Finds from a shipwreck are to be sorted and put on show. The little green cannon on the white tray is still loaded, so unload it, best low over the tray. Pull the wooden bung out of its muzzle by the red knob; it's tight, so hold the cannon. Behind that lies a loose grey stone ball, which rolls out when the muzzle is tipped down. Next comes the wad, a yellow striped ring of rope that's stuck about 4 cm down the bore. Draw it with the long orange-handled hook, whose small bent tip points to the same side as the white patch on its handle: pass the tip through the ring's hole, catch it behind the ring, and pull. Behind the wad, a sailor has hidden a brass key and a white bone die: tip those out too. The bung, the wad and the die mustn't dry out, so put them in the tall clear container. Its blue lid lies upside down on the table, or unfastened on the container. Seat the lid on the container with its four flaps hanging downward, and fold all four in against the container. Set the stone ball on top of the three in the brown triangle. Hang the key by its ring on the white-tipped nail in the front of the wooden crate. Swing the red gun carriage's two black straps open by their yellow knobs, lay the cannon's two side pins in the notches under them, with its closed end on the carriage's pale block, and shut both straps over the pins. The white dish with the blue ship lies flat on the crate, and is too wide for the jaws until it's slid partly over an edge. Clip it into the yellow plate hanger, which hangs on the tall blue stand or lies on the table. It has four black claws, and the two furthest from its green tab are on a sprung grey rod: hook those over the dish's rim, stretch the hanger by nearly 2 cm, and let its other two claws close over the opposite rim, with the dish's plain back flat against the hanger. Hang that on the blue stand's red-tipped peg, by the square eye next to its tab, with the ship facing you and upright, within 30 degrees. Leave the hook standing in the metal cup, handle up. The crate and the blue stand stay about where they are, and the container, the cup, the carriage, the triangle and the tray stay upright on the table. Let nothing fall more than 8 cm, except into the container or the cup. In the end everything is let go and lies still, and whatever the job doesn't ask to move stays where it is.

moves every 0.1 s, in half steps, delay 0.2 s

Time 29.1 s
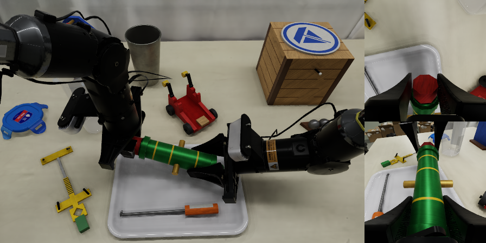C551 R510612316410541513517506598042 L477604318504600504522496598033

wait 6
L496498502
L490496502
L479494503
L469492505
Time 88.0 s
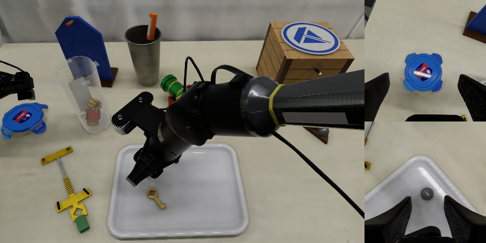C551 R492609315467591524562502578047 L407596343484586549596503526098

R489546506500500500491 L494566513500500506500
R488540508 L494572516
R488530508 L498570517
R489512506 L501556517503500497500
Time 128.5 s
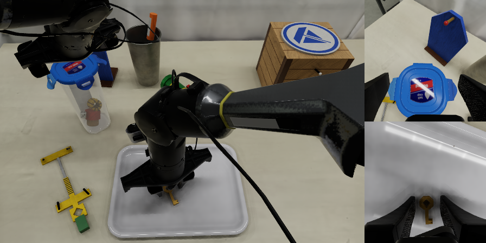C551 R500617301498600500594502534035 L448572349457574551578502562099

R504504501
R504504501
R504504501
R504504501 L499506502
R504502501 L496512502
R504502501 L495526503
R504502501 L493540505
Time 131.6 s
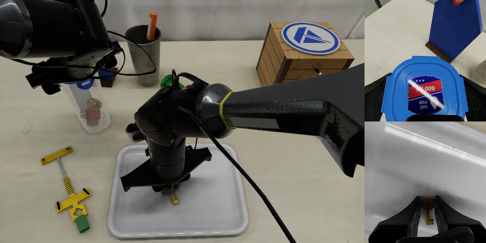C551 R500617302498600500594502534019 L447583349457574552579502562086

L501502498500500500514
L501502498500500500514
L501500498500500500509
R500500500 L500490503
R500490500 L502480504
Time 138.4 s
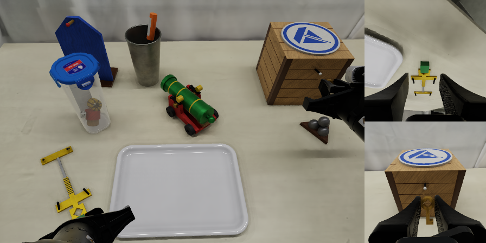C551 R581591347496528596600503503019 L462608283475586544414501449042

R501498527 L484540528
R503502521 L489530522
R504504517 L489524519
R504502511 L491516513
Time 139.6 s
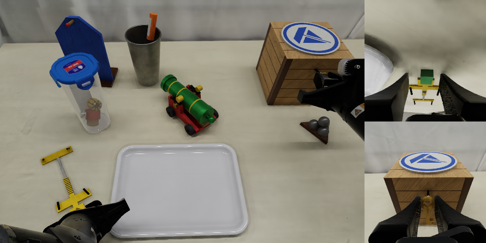C551 R580591352496527596600503503019 L458617290476585547414504449034

L488506495496498502484
L490506494496498502484
L490506494496498502484
L490506494
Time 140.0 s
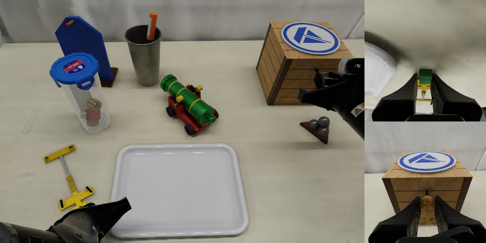C551 R580591352497527596600503503019 L459617290476585548414504450016

L491506495
L490506494
L491506495
L490506494
L490506494
L490506494
L490506494
L490506494
L490506494
R500498503 L490506494
L490506494
R500498506 L490506494
R499500507 L490506494
R500502513 L490506494
R500504516 L490506494
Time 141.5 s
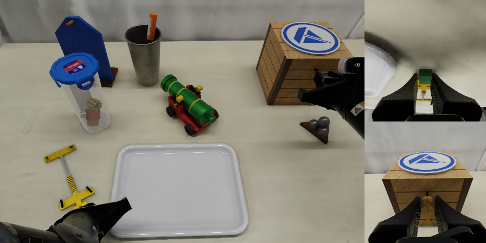C551 R580590353497527596600503503019 L459617290476585548413504450016

R500506513 L490506494
R501510511 L490506494
R501508514 L490506494
R500506513 L490506494
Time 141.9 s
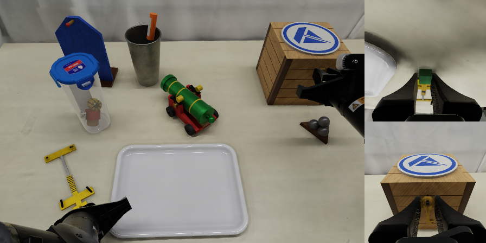C551 R580590355497527596600503503019 L459617290476585548413504450016

R500508513 L490506494
R501508514 L490506494
R501508511 L490506494
R501508508 L490506494
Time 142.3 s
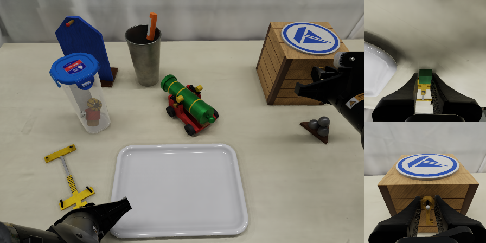C551 R580591357497526596600503503019 L459617290476585548413504450016

R499508507 L490506494
R500508506 L490506494
R500506503 L490506494
R502506501 L490506494
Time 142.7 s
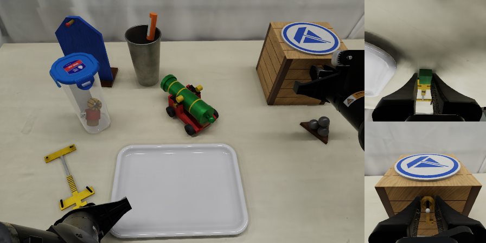C551 R580591358497526596600503503019 L459617290476585548413504450016

R500506500 L490506494
R500506500 L490506494
R500504500 L490506494
L490506494
L490506494
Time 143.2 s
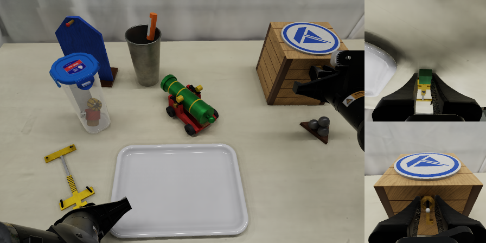C551 R580592359497527596600503503019 L459617290476585548413504450016

L490506494
R500502500500498500514 L491494495
R500502500500498500513 L491480495
R500502500500498500508 L492456493
L494434498
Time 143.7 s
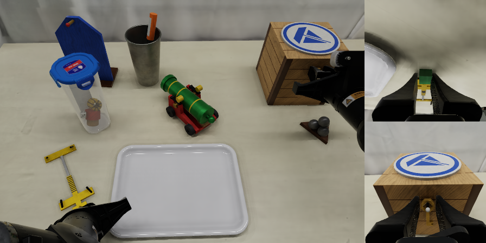C551 R580592359497527596600503503027 L459617290476585547413503451016

R500500497 L495432503
R501498493 L496442505
R501494474 L496462505
R503490457 L498476506
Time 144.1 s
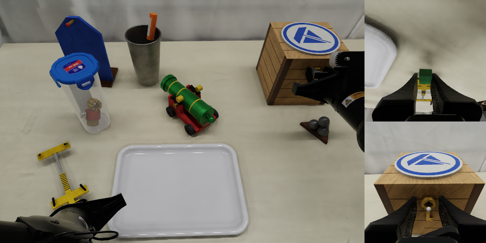C551 R580592359496527596600502503031 L458609288476586544413502450016

R503484447 L498484506
R505476446 L500486506
R504476461506502500507 L500486506
R505476476504502498507 L500486506
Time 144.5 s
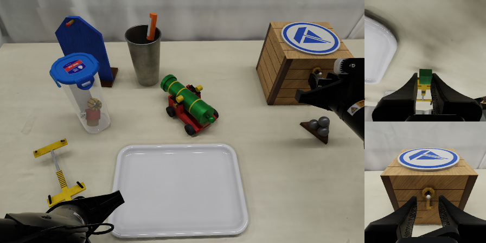C551 R580592352496529596600502503031 L458607288476586544414501450016

R518448507502506489520 L499490504
R528422532500512479518 L500494503
R541396559490514475525
R545382573480514475518
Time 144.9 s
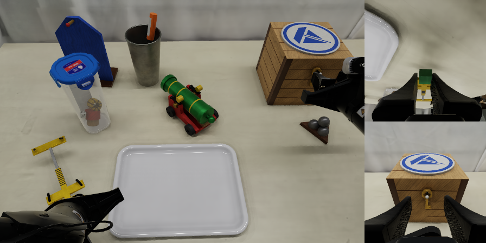C551 R581587351498528596600499502050 L458606289475586545414502449016

R536398587466502484525
R527422592456490493518
R530480563450490499513
R517524538455478503506
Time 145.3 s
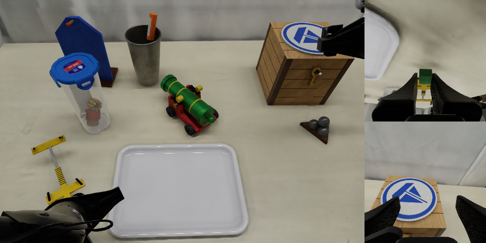C551 R588567365507537593599486498085 L458605289475586545414502449016

R491528526472464511500
R471528549468436522500
R466536563475420529500
R470558559478412531500
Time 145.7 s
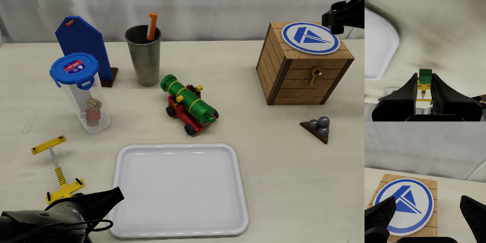C551 R591566374494556582598490514094 L458605289475586545414502449016

R474562536489426528500
R476548522498440524500
R482520506501464514500
R489498498502482507500
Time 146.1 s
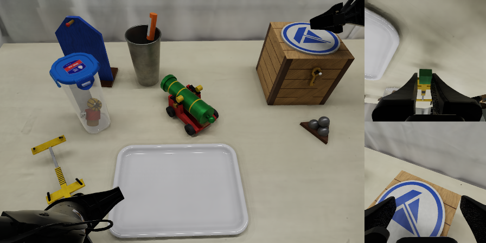C551 R588576386452560564584509554094 L458605289475586545414502449017

R491490495502492504500
R495488496
R495492496
R497494497
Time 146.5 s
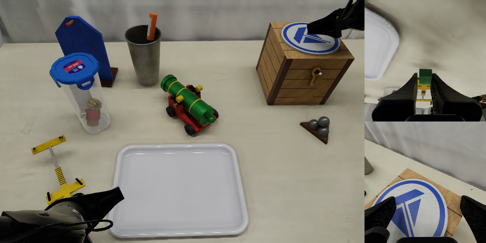C551 R587579387444558559578512562094 L458605289475586545414502449016

R500494497
R500496497
hold
hold
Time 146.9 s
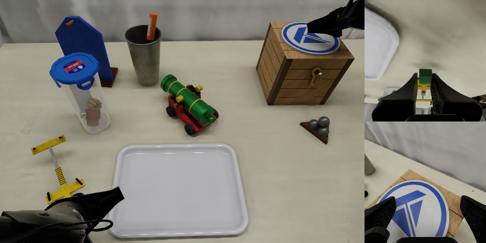C551 R587578387442557559577513563094 L458605289475586545414502449017

hold
R498502499
R496504499500498500500
R493510496500496500500
R491514495499494502500
R493516496
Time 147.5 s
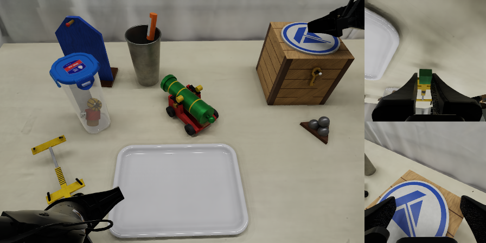C551 R587578387442557559576512563094 L458605289475586545414502449017

R494520498
R496522499
R497522500
R497522500
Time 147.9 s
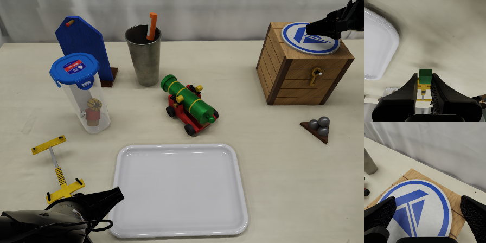C551 R586579387441556558575512565094 L458605289475586545414502449017

R499522502
R500522503
R500520503
R502520504
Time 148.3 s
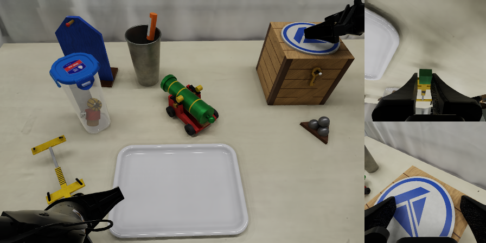C551 R585581386440556557574513566094 L458605289475586545414502449017

R502518504
R502518504
R502518504
R502518504
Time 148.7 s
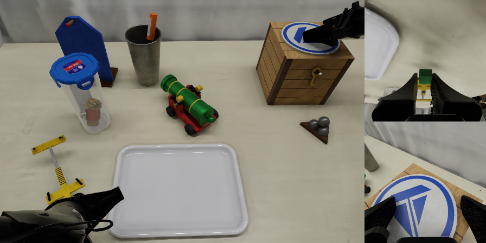C551 R585583386439556556573514567094 L458605289475586545414502449017

R502518504
R503516503
R503516503
R503516503
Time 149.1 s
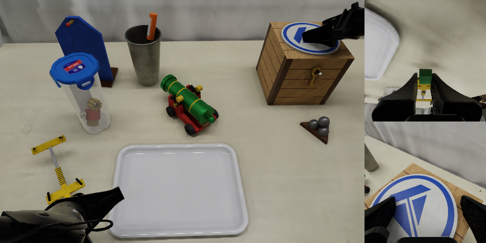C551 R585583386439555556573513567094 L458605289475586545414502449017

R503516503
R500500500500500500500
hold
hold
